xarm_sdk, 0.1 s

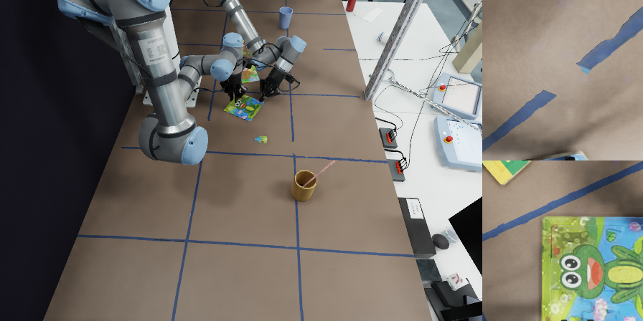R 317 -135 70, 0 0 -100, 90 -44 0, 21. L 450 -76 19, -49 -43 -76, 66 -75 0, 0. Camera 408 -1134 1004, -3 57 -82, 100 5 0
right.set_servo_cartesian([316.7, -135.2, 70.3, 179.9, 0.1, 64.1])
right.set_gripper_position(204)
left.set_servo_cartesian([449.7, -75.9, 18.6, 179.8, 40.8, 40.9])
left.set_gripper_position(0)

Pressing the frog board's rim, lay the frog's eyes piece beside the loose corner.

right.set_servo_cartesian([310.8, -125.0, 27.2, 179.9, 0.0, 64.2])
right.set_gripper_position(201)
left.set_servo_cartesian([448.8, -73.7, 14.8, 180.3, 40.6, 41.3])
